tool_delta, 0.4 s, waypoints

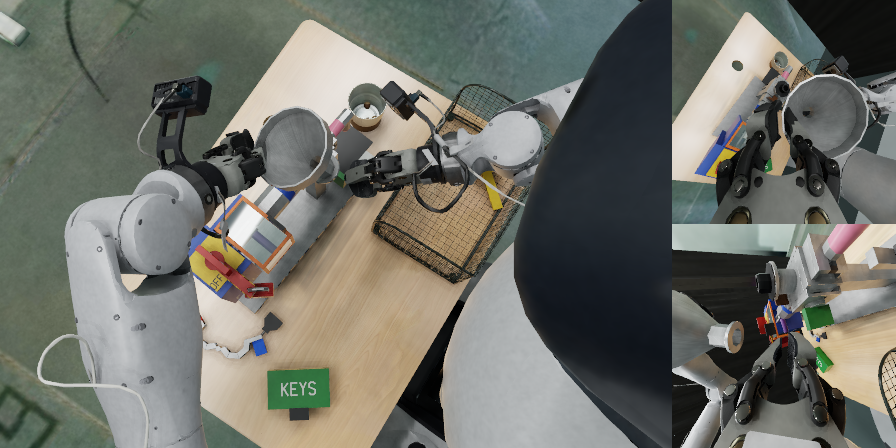R 23 819 240, -92 39 -5, 39 92 7, 7. L -104 697 242, 39 70 59, 89 -45 -5, 3. Camera 1107, 0 98 20, 100 0 0

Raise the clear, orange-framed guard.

R449511520504507508493 L478495491492502484497
